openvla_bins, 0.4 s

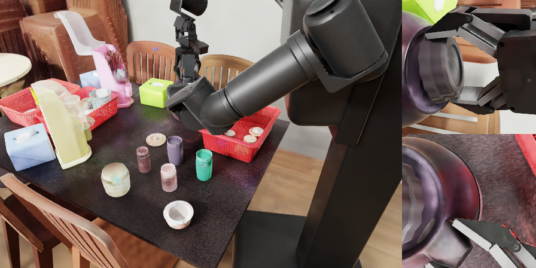R -57 -256 1249, 2 81 58, -82 35 -46, 80. L -51 -196 1193, -6 -25 97, 100 -3 5, 36. Camera 700, 0 -82 -57

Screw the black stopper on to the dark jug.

129 128 129 129 155 148 160 128 128 128 128 128 128 45
